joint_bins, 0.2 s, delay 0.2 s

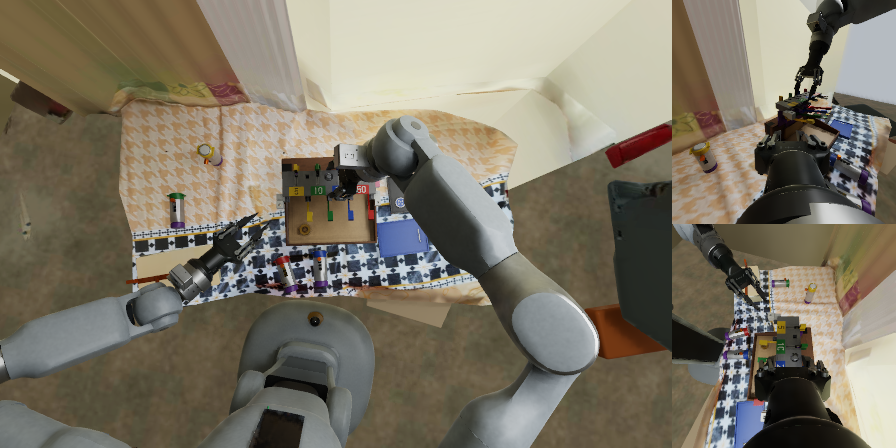R joints 34 71 -88 67 53 -16 -59, 552 13 201, -8 43 -90, 98 21 2, 60. L joints 6 -7 83 -124 -61 -18 -20, 435 162 170, 78 -53 -34, -56 -83 0, 36. Camera 364 -40 1082, 10 2 -99, 18 -98 0

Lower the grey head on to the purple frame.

127 128 128 128 128 129 129 49 128 128 128 128 128 128 128 93
